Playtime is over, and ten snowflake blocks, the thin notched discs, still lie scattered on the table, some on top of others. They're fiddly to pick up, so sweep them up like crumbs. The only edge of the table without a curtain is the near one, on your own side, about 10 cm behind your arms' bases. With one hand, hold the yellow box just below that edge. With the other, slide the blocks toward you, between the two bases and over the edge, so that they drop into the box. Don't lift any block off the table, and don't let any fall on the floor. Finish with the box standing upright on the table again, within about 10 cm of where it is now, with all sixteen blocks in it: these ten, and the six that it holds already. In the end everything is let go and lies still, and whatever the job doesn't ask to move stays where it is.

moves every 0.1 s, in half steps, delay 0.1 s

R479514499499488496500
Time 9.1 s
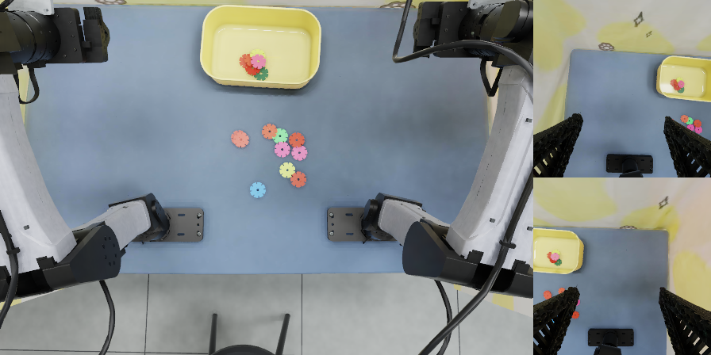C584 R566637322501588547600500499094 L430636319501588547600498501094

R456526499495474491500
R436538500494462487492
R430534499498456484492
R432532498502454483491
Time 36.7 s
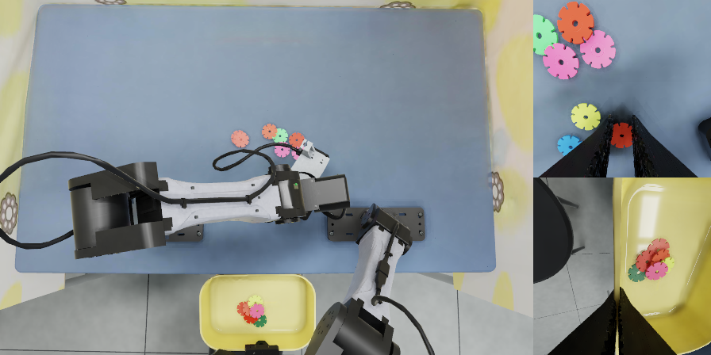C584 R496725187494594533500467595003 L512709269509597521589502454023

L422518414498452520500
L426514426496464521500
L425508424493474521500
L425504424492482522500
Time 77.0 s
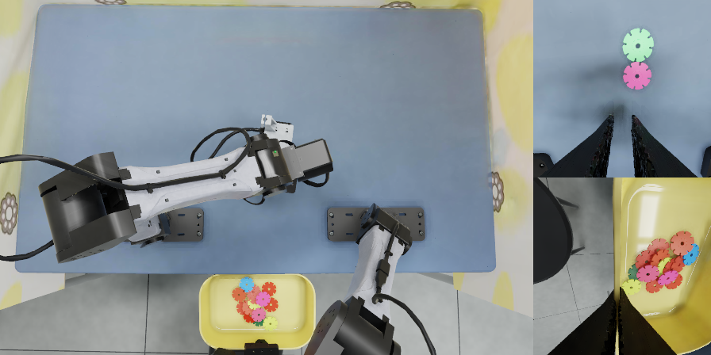C584 R496725188494594532500468595003 L501703279499599516599503487023

L534488595510510497500
L534486598510508497500
L533488594510508497500
L526490571510508497500
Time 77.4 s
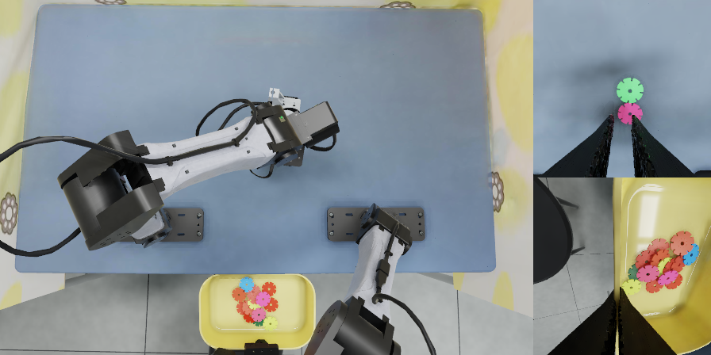C584 R496725188494594532500468595003 L504704292499599517599503487023

L524494563509508498500
L522496559507506499500
L519498554506504498500
L517502550506504498500
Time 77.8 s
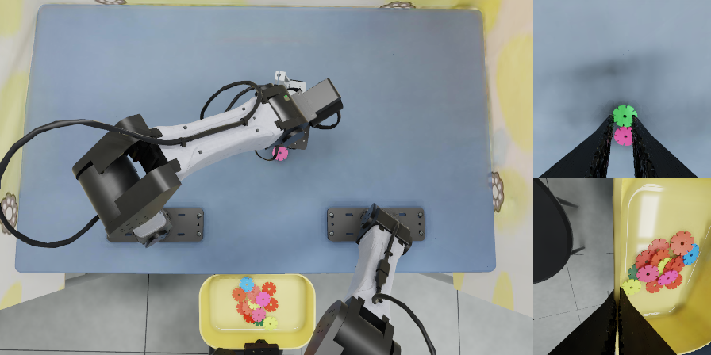C584 R496725188494594532500468595003 L506704300500598517599503485023

L518504545506506498500
L521506539506504498500
L519510534506504495500
L517512525506504495500
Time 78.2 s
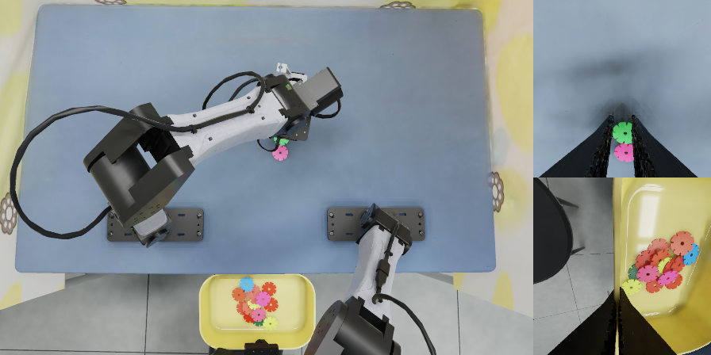C584 R496725188494594532500468595003 L507707304499598517599504485023

L515510522506502495500
L509518518
L503526513
L500528513
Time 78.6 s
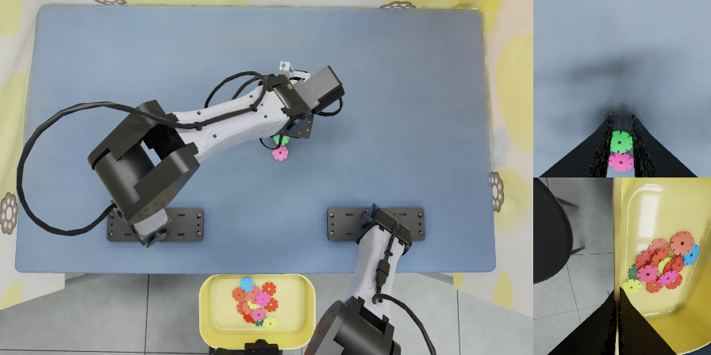C584 R496725188494594532500468595003 L509708306501598519599502484023

L499524511
L499524508
L499522508
L499518508
L498518507
L498516507
L498514507
L497512505
L500500500500500500500
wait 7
L500508500
L500514500
L486514473498500504500
L471514447496502508500
L464512442497502510500
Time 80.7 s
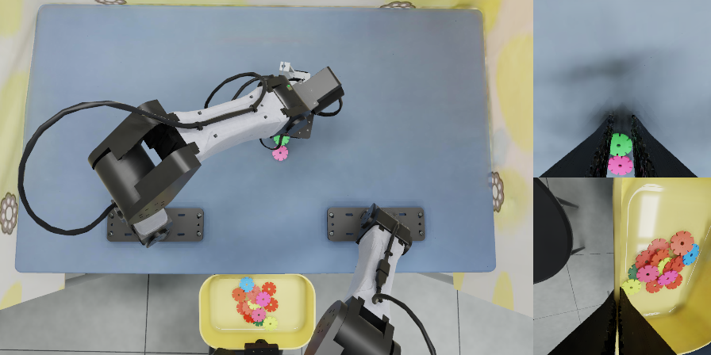C584 R496725188494594532500468595003 L509709306503598520599501484023

L457508419494502515500
L452506410492498516500
L445508398491498517500
L448512419491498517500
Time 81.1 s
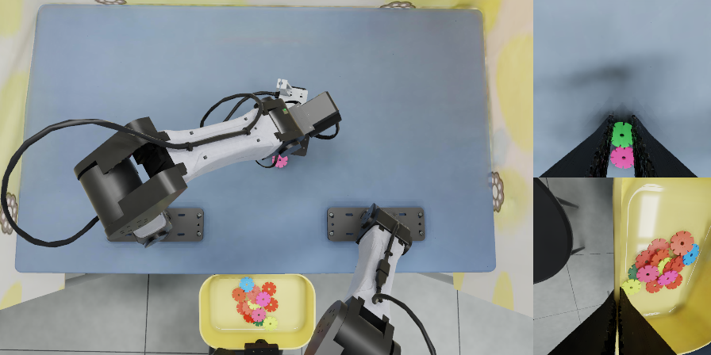C584 R496725188494594532500468595003 L507709297502597523598502482023

L447510417490496516500
L446512413490494516500
L443512402491496517500
L441516396491496517500
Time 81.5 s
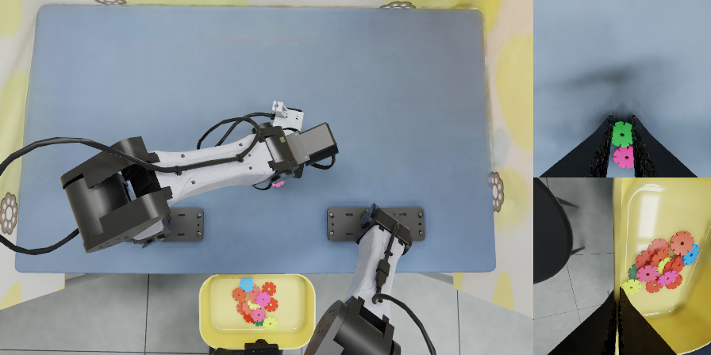C584 R496725188494594532500468595003 L505709286502597523598503481023

L439518398492494516500
L438522406492494516500
L437522402491494517500
L435518388489492519500
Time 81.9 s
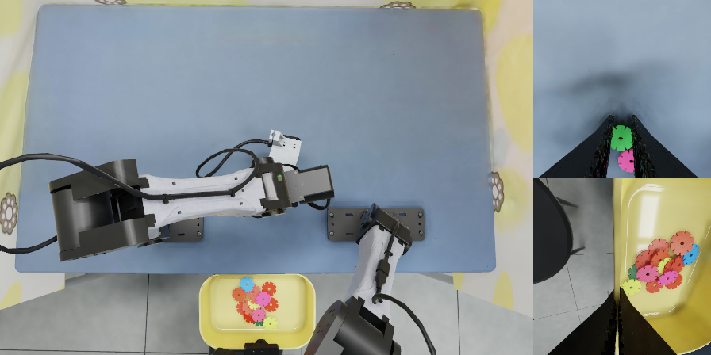C584 R496725188494594532500468595003 L504709275503597525598502480023

L431518384492492519500
L430514392489490521500
L429514401488486520500
L427512395489486521500
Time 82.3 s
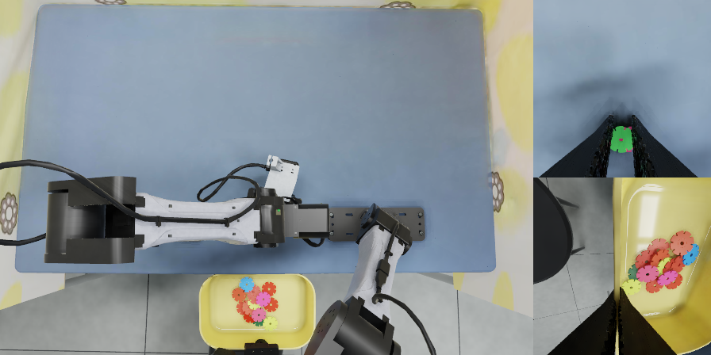C584 R496725188494594532500468595003 L502709261505596526598501478023

L432510401486486518500
L436508410486484518500
L442506411488488517500
L446504410490490516500
